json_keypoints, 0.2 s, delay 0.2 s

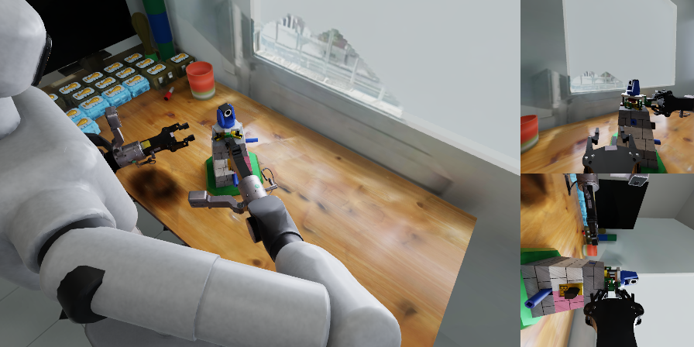R 373 -26 202, 39 92 5, -3 -4 100, 14. L 345 142 157, 93 -35 9, -35 -94 0, 51. Camera 49 -447 735, 45 43 -78, 69 -73 0
{"right": {"points": [325.7, -135.7, 195.7, 373.5, -24.9, 185.1, 372.4, -26.3, 219.0]}, "left": {"points": [232.8, 183.5, 146.5, 332.4, 108.3, 157.2, 357.3, 175.2, 157.1]}}

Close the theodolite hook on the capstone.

{"right": {"points": [326.3, -135.1, 195.3, 374.3, -24.1, 176.6, 373.0, -25.8, 224.6]}, "left": {"points": [235.0, 192.6, 148.2, 339.5, 127.1, 156.5, 358.1, 183.5, 155.9]}}
